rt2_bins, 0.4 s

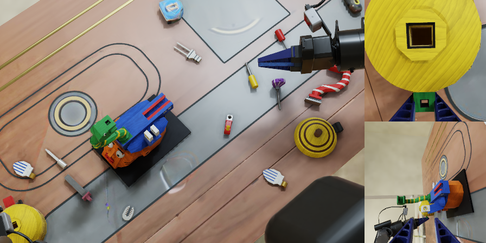R 426 -277 184, 64 75 -18, -4 -20 -98, 26. L 436 381 38, 31 -7 -95, -22 -98 0, 22. Camera 142 183 1201, 26 -21 -94, -63 -78 0

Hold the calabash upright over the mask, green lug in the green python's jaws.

0 125 139 130 122 116 139 194 127 127 141 128 128 128 255
